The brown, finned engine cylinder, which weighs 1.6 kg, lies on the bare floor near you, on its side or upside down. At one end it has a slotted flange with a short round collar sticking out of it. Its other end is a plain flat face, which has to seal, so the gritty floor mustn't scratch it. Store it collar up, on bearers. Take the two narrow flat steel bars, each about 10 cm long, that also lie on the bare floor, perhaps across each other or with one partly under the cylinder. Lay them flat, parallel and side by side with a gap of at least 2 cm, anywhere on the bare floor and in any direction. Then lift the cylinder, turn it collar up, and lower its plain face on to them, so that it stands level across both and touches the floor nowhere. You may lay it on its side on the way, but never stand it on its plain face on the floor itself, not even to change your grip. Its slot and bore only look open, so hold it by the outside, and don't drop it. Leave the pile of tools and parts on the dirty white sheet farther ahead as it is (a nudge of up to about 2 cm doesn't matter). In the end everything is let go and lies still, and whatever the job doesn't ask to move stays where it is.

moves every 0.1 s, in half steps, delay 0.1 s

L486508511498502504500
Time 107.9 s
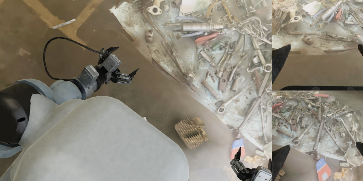C581 R594790244531558576593498463102e535696121 L492788325560558556568501427101e379713230

L472516523495504507500
L457522538496506511495
L449526545495506512495
L447526546495504512500
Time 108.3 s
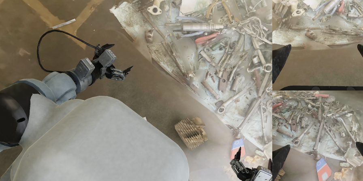C581 R594790244531558576593498463102e535696121 L486792329558563551565502424099e377713234

L447528546496506514500
L447528546493506514500
L447526549493506514500
L447526549495506512494e477492560
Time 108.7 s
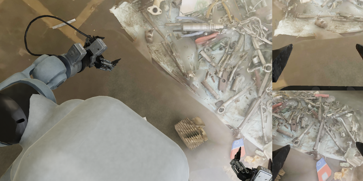C581 R594790244531558576593498463102e535696121 L476798337554571545561503421097e373712244

L446528547495506512494
L446530545494506515500
L447528546493506514500
L449528548493506514500
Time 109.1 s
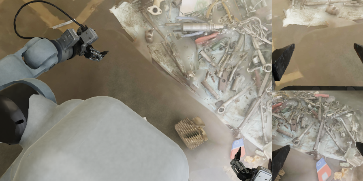C581 R594790244531558576593498463102e535696121 L465804345549578538557504418091e369710256

L446528547495506512500
L447528546495506512494e486478568
L443530547493504514494e486474574
L448528543493506514500
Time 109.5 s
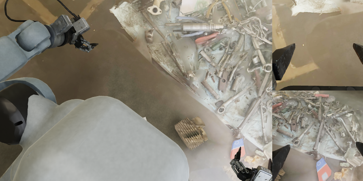C581 R594790244531558576593498463102e535696121 L455810354544584532552505415088e366707268

L448532541493506514500
L446532542493506514500
L448530541493506514500
L446530542493506514494e505478569
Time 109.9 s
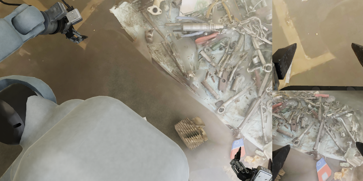C581 R594790244531558576593498463102e535696121 L444816362537589525548505412086e366704281

L446530545491506515494e509478570
L445530543491506515500
L448530543493506514500
L446532542493506514500
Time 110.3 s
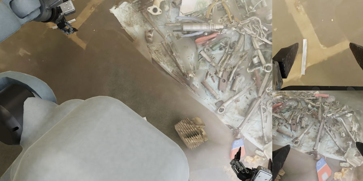C581 R594790244531558576593498463102e535696121 L434822370530594518543504410080e368701293

L451526541495504512500
L469516528498502507500
L475514523497502505494
L474514519495504507494e514498530
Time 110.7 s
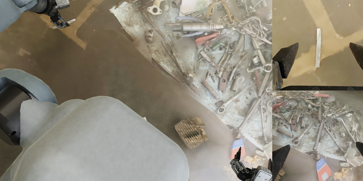C581 R594790244531558576593498463102e535696121 L426826376523596514540503408079e372702300

L474512524497504505500e513496528
L480510519498502504500
L483510514498500504500
L488506510498502504500
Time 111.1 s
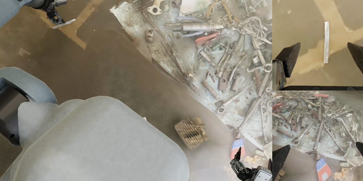C581 R594790244531558576593498463102e535696121 L421829380520597511538503407075e374702305

L489506509
L491506508498502501500
L489508509497500503500
L492506509
